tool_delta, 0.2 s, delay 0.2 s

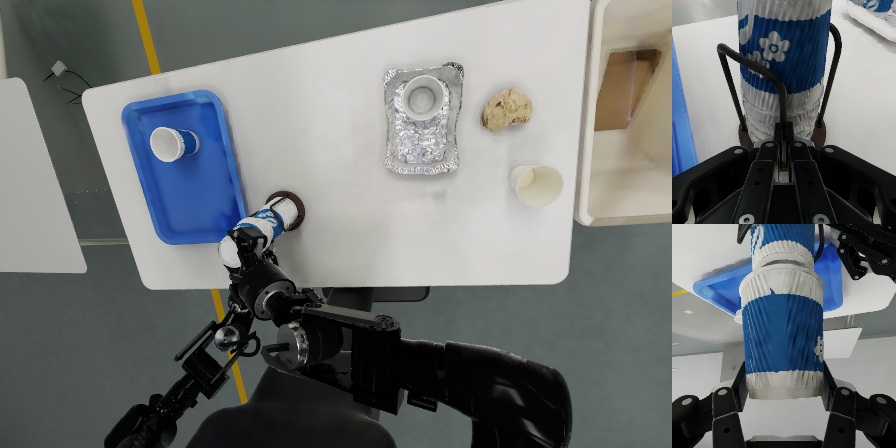R -308 495 -228, -76 62 19, -25 -1 -97, 62. L -316 683 -280, 28 47 84, 95 0 -31, 5. Camera 753, -20 93 -31, 98 22 0

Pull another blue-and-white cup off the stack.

R494499496500500500498 L500500500500500500495
